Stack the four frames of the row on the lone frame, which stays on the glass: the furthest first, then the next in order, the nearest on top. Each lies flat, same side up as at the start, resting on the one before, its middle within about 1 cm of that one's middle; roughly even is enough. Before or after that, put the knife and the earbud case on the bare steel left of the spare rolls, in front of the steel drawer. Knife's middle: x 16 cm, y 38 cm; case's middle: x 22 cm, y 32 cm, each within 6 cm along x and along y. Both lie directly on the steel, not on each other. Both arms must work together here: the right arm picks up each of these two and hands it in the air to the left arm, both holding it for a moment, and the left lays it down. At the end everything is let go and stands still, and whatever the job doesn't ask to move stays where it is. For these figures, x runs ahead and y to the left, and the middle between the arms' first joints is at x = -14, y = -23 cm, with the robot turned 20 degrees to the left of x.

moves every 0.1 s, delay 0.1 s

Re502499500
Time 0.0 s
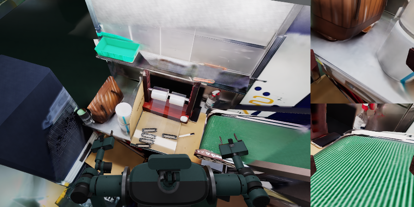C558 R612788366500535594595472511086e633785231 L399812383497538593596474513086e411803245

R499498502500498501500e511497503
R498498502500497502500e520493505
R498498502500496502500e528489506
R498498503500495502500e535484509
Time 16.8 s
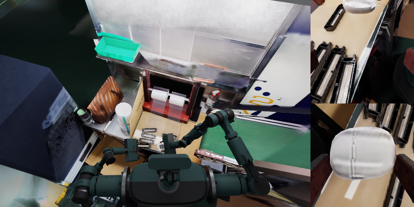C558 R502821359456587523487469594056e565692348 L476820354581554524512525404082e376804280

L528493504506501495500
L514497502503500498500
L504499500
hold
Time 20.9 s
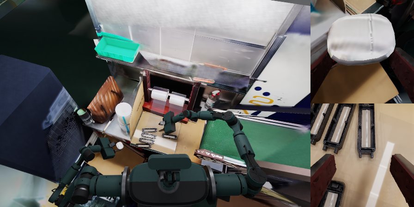C558 R497824398437577500497497600049e598729367 L418827362554577535555500416054e353787272

R486515501 L463503550500466500490
R490512498 L469506559500467500490
R495506498 L486509562501476500490
L501512562501485501490
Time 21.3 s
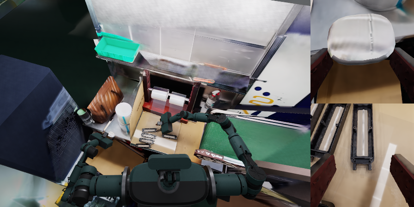C558 R492830399436576498497500600049e592737366 L402829385529577556589500454054e365797276

L504509547501490500490
L504504533501494500490
L502503515
L501499504
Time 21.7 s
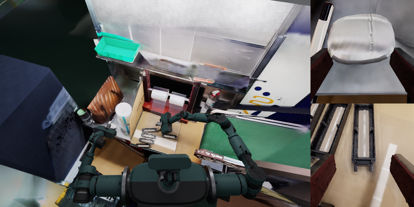C558 R492830399435576498497500600049e592737366 L403833402521577560594500466054e374802290

hold
hold
R495506501 L500509500
R490513501500501499500 L499517500
R490513500 L500516499
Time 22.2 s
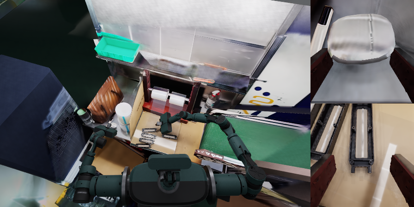C558 R491832399436577499497500600049e590739365 L404835403521577561594500467054e375802291

R491510499 L500511499
R491509499 L500506500
R492509499 L500503500
R495506499500500500460 L500501500500500500514
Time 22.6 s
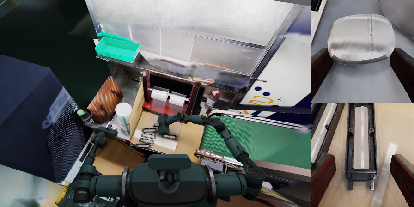C558 R487836399436577499498500600049e586742364 L404839403521577560594500467054e376803289

R498502500500500500460 L500500500500500500512
R499500500500500500467 L500500500500500500508
R500500500500500500471
R500500500500500500471
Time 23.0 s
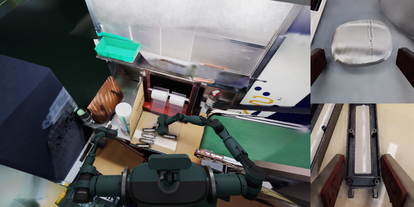C558 R486837399436577499498500600031e584744363 L404839403521577560594500467066e376803289

R500500500500500500471
R504490499 L499491497
R507479498 L498482493
R524481492500506500490 L495476487
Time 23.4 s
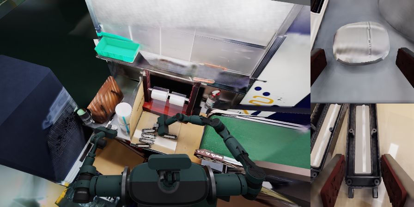C558 R486835397436577498497500600031e587741364 L404837402521577561594500467066e375803289

R541488486501513500490 L493474481
R555494482501513500490 L490472473
R560498479500510501490 L488471468
R560501483500507500490 L491479475
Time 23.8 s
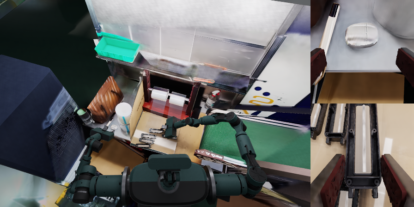C558 R504830391436576509513500599031e606731366 L400825393521576561594500467066e371801284

R558503482500503500490 L494487483
R543503486 L497494492
R527502492 L499499498
R513501497
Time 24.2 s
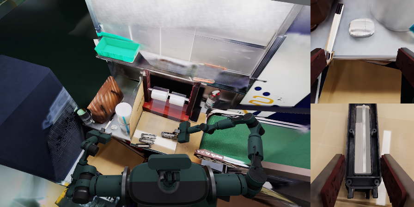C558 R526831384437576511517500599031e627729364 L398819387521576561594500467066e368799280

R503500499
hold
hold
R498506500
R496512500
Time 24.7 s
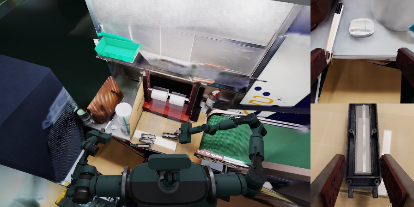C558 R527831383436576511517500599031e629730363 L398819387521576561594500467066e368799280

R498508500
R499504499
R500502500500500500517
R500500500500500500517
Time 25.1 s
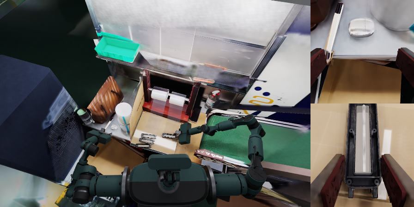C558 R527834383436576511517500599033e629732363 L398819387521576561594500467066e368799280

R500500500500500500511
hold
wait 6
R498489500500500500495
R495477500500500500495
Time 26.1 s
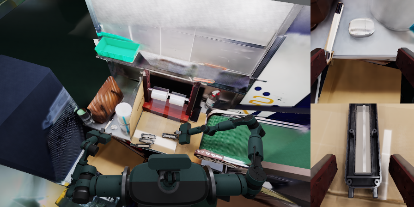C558 R527834383436576511517500599047e628733363 L398819387521576561594500467066e368799280

R472482501500499500500
R450492501500498499500
R440495501500497500500
R436496500500496500500
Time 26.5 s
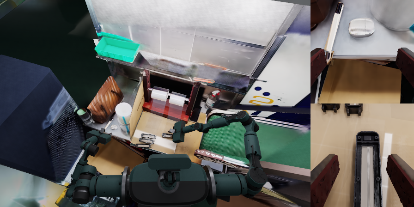C558 R512827384437577510515500599043e615726366 L398819387521576561594500467066e368799280

R449503500
R460510500
R473515500
R484517502
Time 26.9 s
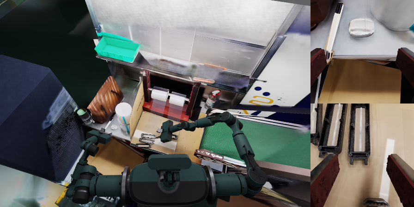C558 R493829385436577508513500599043e596728366 L398819387521576561594500467066e368799280

R491509500
R498502500
hold
hold
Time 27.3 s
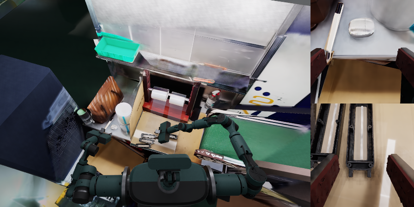C558 R489833385436577508513500599043e591732366 L398819387521576561594500467066e368799280

R494502505
R489504511
R491507508
R495508504
R499505507
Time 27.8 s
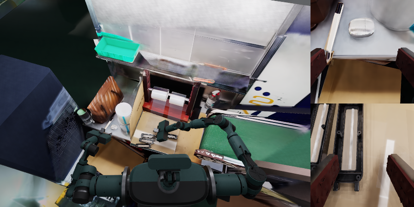C558 R486835388436577509513500599043e588735365 L398819387521576561594500467066e368799280

R501501511
R502501512
R502501512
R505492503500500500504
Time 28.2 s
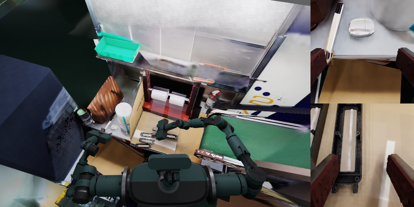C558 R485835391436576508513501599043e587736365 L398819387521576561594500467066e368799280

R507484493
R511486488
R513490484
R503501493
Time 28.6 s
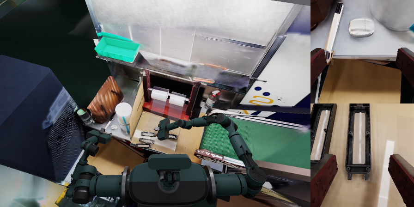C558 R488831390436576508512500599046e590732366 L398819387521576561594500467066e368799280

R492511500
R493508501
R498502500
hold
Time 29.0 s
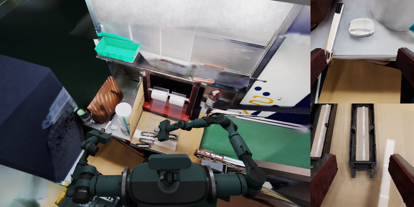C558 R488833388436577508513500599046e590733366 L398819387521576561594500467066e368799280

hold
R496504500
R492509500
R492510500
R492510500
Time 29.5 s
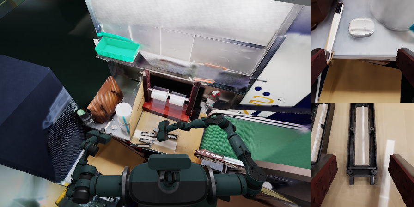C558 R486835389436577509513500599046e588735365 L398819387521576561594500467066e368799280

R495506500500500501460
R498502500500500501460
R500501500500500500470
R500500500500500500470
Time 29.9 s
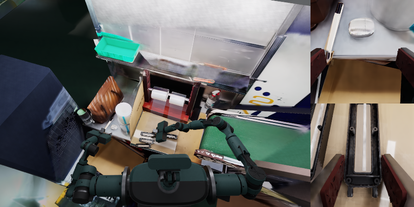C558 R484838388436576508513500599031e587737364 L398819387521576561594500467066e368799280

R500500500500500500470
hold
R503489500
R507478499
R525478497500501500490
R542481496500503499490
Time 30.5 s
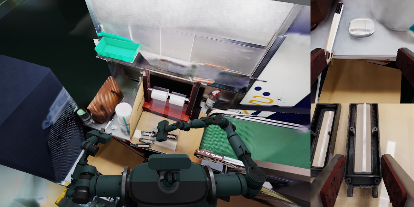C558 R487832387436576508513500599031e591733365 L398819387521576561594500467066e368799280

R555487494499503499490
R562491495500503500490
R563497495
R561501494
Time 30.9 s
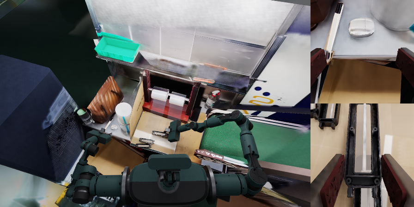C558 R510827385437577510516500599031e611725366 L398819387521576561594500467066e368799280

R545502497
R529503498
R514501499
R502500499
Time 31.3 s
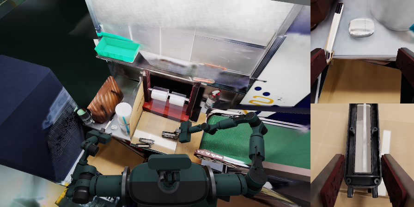C558 R527828384437577511517500599031e628725363 L398819387521576561594500467066e368799280

hold
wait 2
R498504498
R495508498500499500490
R496508499
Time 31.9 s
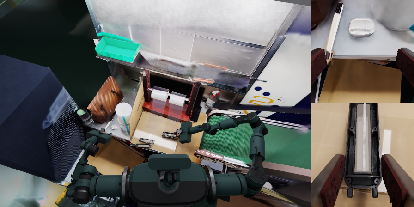C558 R527829383437577511517500598031e629726363 L398819387521576561594500467066e368799280

R499507499
R500505499
R500503500
R500501500500500500516
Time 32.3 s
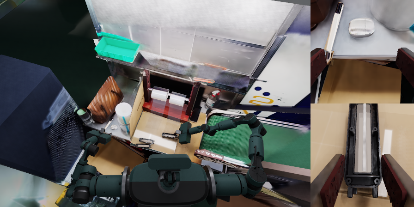C558 R527831383437577510517500599031e628729363 L398819387521576561594500467066e368799280

R500500500500500500516
R500500500500500500511
hold
hold
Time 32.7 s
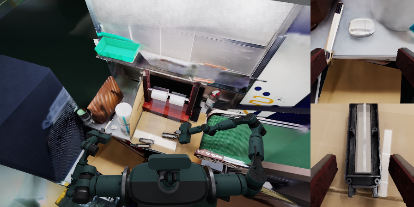C558 R527831383437577510517500599046e628729363 L398819387521576561594500467066e368799280

hold
R498490500500500500495
R497479500500500500495
R475485498
R453495496
R443499493
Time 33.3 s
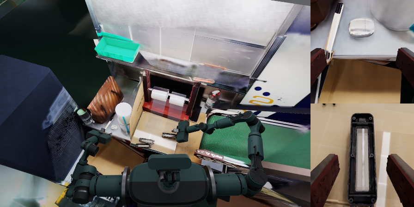C558 R519826383437576511517500599042e621724365 L398819387521576561594500467066e368799280

R439500491
R438500492
R438501492
R440501492
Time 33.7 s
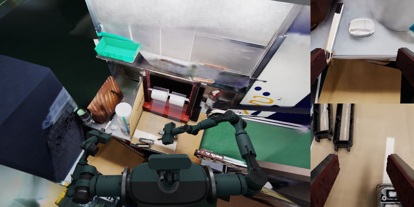C558 R493826380436576511517500599042e596724366 L398819387521576561594500467066e368799280

R442500494
R452507495
R464513497
R476515498
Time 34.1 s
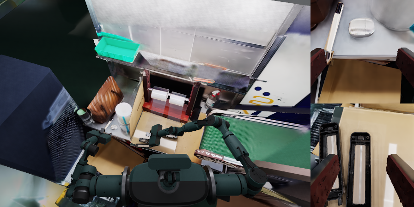C558 R471828377436576510516500599042e575727362 L398819387521576561594500467066e368799280

R484515500
R492509501
R498502500
hold
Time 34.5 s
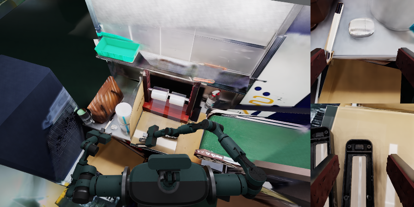C558 R466833378437576511517500599042e568732359 L398819387521576561594500467066e368799280

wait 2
R497503500500501500500
R493506500500502500500
R493506500
R494506500
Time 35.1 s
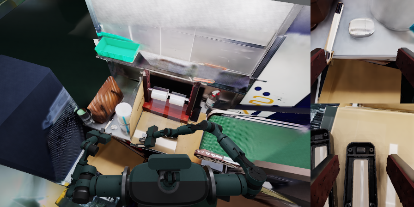C558 R464835378437577512518500598042e567734358 L398819387521576561594500467066e368799280

R495507501
R495506501
R497504500500500500460
R498502500500500500460
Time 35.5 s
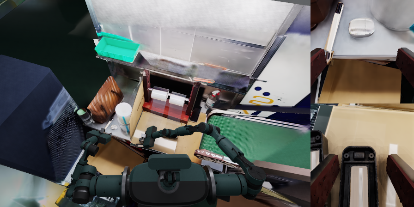C558 R462837379437576512519500598037e564736356 L398819387521576561594500467066e368799280

R499500501500500500470
R500500500500500500470
R501500500500500500470
R501500500
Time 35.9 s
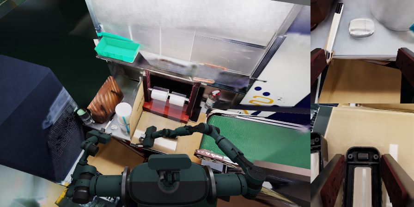C558 R461837379437576512519500598031e564737356 L398819387521576561594500467066e368799280

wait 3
R504489500
R507477500
R526474504
R545475508
R558480511
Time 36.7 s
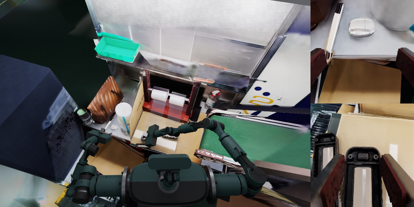C558 R469829378436576511518501598031e572728360 L398819387521576561594500467066e368799280

R566487513500499500490
R566493514
R565500515
R549502511
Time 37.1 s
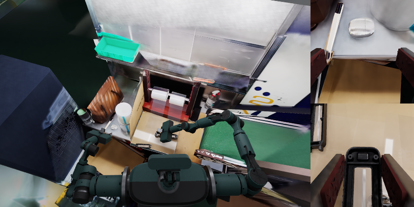C558 R496824384436576511516500599031e597723366 L398819387521576561594500467066e368799280

R533502509
R515501503
R503500500
hold
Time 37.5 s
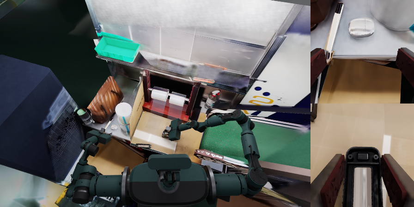C558 R508825387437577511517500598031e610723366 L398819387521576561594500467066e368799280

hold
hold
R498505501
R497510502
R498507501
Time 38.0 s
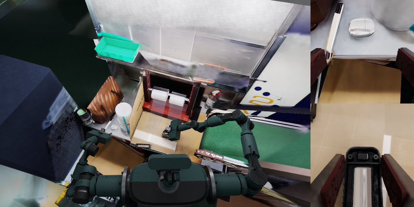C558 R508825387437577511517500598031e610724367 L398819387521576561594500467066e368799280

R500503500
R500501500500500500517
R500501500500500500517
R500500500500500500511
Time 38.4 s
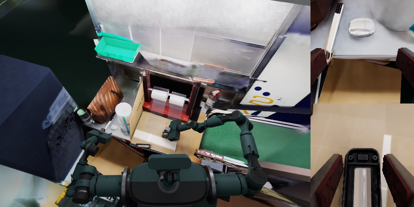C558 R508828387437577511517500598035e609726367 L398819387521576561594500467066e368799280

hold
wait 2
R496489498
R492478495500499500500
R471489481500496500500
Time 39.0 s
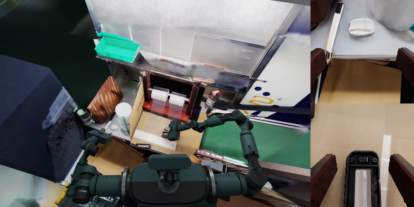C558 R506824387437576511517500599047e607724367 L398819387521576561594500467066e368799280

R450502468500494500500
R442508461500493500500
R441508460500493500500
R450512468500494500500
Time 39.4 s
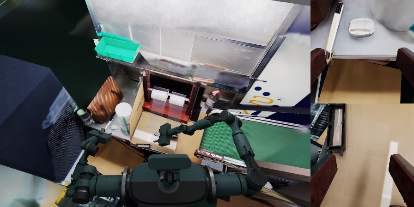C558 R486824374436576505509500600047e590723365 L398819387521576561594500467066e368799280

R456514477500495500500
R469517487
R481519497
R490511499
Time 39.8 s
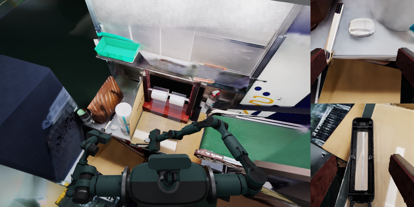C558 R470830366435576502503500600047e575729362 L398819387521576561594500467066e368799280

R497502499
hold
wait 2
R496505499500502500500
R492509499
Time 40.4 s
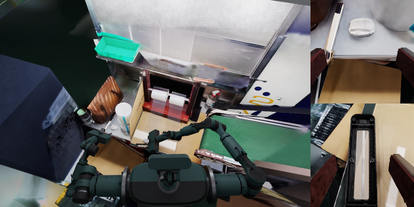C558 R468834366436577502504500600047e572732360 L398819387521576561594500467066e368799280

R492510499
R492509500
R495505500500501500460
R498502500500501500460
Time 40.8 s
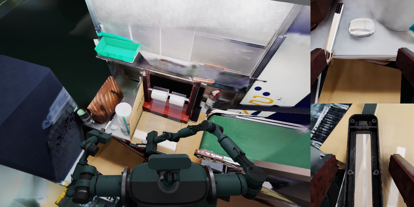C558 R465837366436577503506500600039e569736359 L398819387521576561594500467066e368799280

R500501500500500500469
R500500500500500500470
R500500500500500500470
R500500500500500500470
